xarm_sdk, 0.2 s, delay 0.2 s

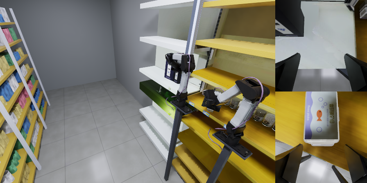R 177 60 53, 80 34 -49, 40 -92 0, 83. L 190 504 220, 83 -2 -55, 0 -100 4, 87. Camera -804 -465 719, 39 78 -49, 89 -45 0
right.set_servo_cartesian([176.9, 60.0, 53.3, 179.8, -60.9, 23.5])
right.set_gripper_position(807)
left.set_servo_cartesian([190.5, 504.1, 219.9, 176.2, -56.3, 3.2])
left.set_gripper_position(850)

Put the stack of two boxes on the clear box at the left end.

right.set_servo_cartesian([163.1, 48.7, 56.8, 177.7, -60.2, 25.0])
right.set_gripper_position(813)
left.set_servo_cartesian([190.5, 504.0, 220.2, 176.2, -56.3, 3.2])
